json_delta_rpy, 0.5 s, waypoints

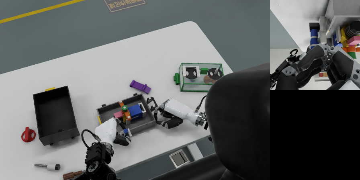R 391 -91 32, 1 96 -27, 88 12 47, 0, tips -66 122 182, -75 151 201, -73 119 151, -92 124 140, -112 129 130. L 364 39 98, 4 -84 -55, 100 3 3, 15, tips 49 118 184, 52 170 195, 53 126 143, 74 131 135, 94 134 126. Camera -26 173 968, 51 -22 -83, -39 -92 0

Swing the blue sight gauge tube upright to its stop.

{"right": {"position": {"x": -0.4, "y": 0.3, "z": 0.1}, "index": {"index_x": 0.0, "index_y": -0.3, "index_z": -0.1}}, "left": {"position": {"x": -1.9, "y": -3.5, "z": -0.7}, "rotation": {"roll": 1.1, "pitch": 0.2, "yaw": -0.4}, "grip": 0.00, "thumb": {"thumb_x": 0.0, "thumb_y": -0.3, "thumb_z": 0.0}}}
